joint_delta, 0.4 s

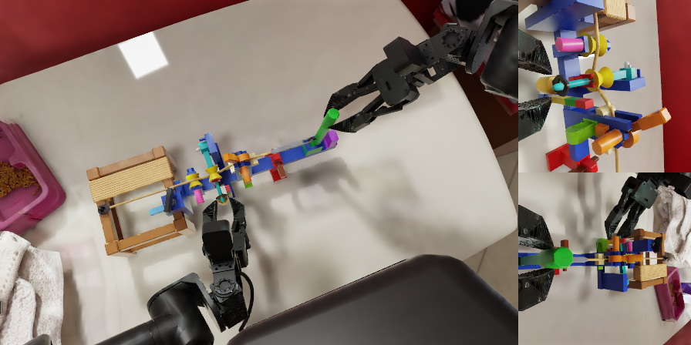R joints -73 -70 104 -94 -43 -11 48, 391 -202 223, 0 75 -66, 100 0 0, 22. L joints -26 43 -95 -109 56 -12 65, 328 58 88, 79 -15 -60, -18 -98 2, 29. Camera 168 29 942, 23 -8 -97, -33 -94 0

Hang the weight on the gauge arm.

R500500500500500500500478 L512540477420467508549501
